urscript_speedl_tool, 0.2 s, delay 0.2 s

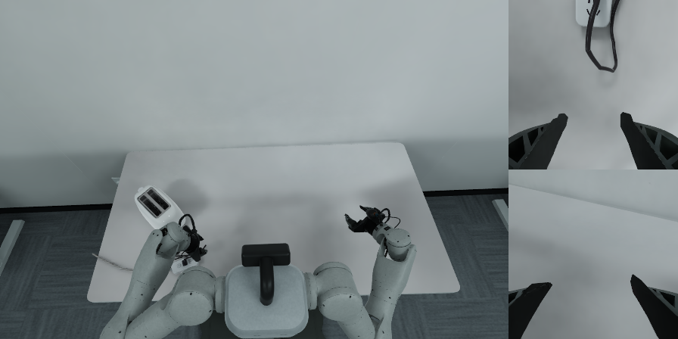R 414 1127 510, -32 56 77, 91 -4 41, 82. L -233 1145 367, 32 93 19, -44 -3 90, 55. Camera 1308, -2 84 55, 100 2 0

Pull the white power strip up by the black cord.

speedl(in_tool([0.000, 0.000, 0.000, 0.00, 0.00, 0.00]), a=5) # right
rq_move(0) # right
speedl(in_tool([-0.036, 0.046, -0.078, -0.11, -0.04, 0.16]), a=5) # left
rq_move(85) # left
